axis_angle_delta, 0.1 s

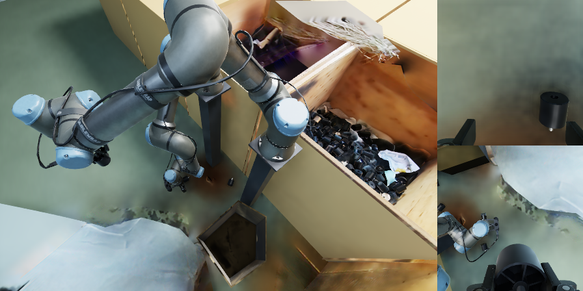R -590 162 963, 6 -6 -100, -97 23 -7, 47. L -343 181 127, 15 5 -99, 17 98 7, 88. Camera -449 -400 1674, 31 38 -87, 78 -63 0

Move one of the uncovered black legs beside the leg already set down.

right position: 0.0 0.0 0.0; gripper: 0.7
left position: 4.3 5.5 -3.5; rotation: 0.19 0.95 -0.23 2.6
